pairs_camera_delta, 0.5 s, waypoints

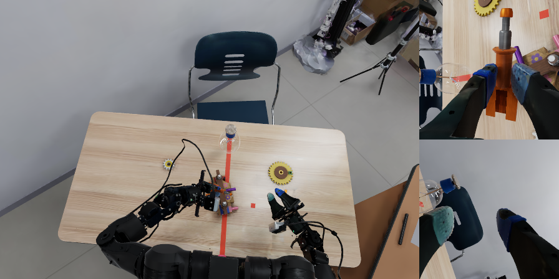R 222 187 1057, -59 -79 19, 39 -48 -79, 37. L 32 184 1075, 76 -2 65, -15 97 20, 14. Camera 1249, 1 -44 -90

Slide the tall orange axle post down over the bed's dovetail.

R: position x=-34 y=-12 z=-20 rotation rx=+17.9 ry=+13.0 rz=-36.7 grip=-1 | L: position x=+31 y=-13 z=-19 rotation rx=+0.8 ry=+3.1 rz=-3.8 grip=-14
